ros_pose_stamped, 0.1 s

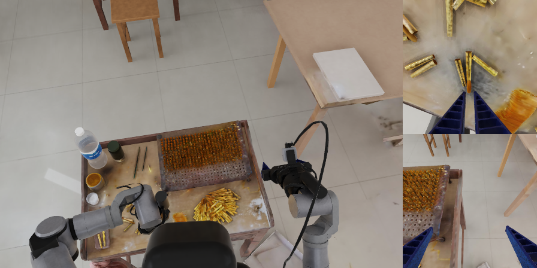R 455 -339 194, 79 11 -60, 13 -99 -1, 103. L 296 118 18, 4 3 -100, 61 -79 1, 14. Camera 6 -50 1248, 48 -2 -88, -6 -100 -2
right_pose: {position: {x: 0.4552, y: -0.3389, z: 0.1944}, orientation: {x: -0.893, y: -0.056, z: -0.446, w: 0.031}}
right_gripper: {position: 0.1034}
left_pose: {position: {x: 0.2965, y: 0.1177, z: 0.0178}, orientation: {x: -0.946, y: -0.323, z: -0.026, w: 0.006}}
left_gripper: {position: 0.0138}

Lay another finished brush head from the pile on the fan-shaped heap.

right_pose: {position: {x: 0.4552, y: -0.3389, z: 0.1945}, orientation: {x: -0.893, y: -0.056, z: -0.446, w: 0.032}}
left_pose: {position: {x: 0.2964, y: 0.1179, z: 0.0134}, orientation: {x: -0.947, y: -0.320, z: -0.025, w: 0.007}}
left_gripper: {position: 0.0140}
